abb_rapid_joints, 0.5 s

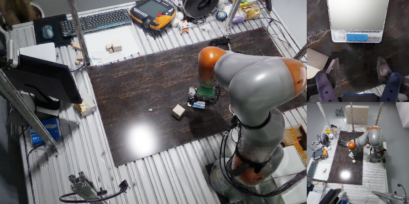R joints 19 25 -20 -115 10 48 21, 392 17 68, -10 -1 -100, -43 -90 5, 65. Camera -88 536 1349, 40 -20 -89, -32 -94 7
MoveAbsJ [19.3,25.0,-20.0,-114.7,10.5,48.1,20.7], vmax, fine, tool0;
g_MoveTo 64.8;

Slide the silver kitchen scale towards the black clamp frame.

MoveAbsJ [18.4,28.5,-19.0,-115.3,12.0,44.6,19.4], vmax, fine, tool0;
g_MoveTo 64.1;
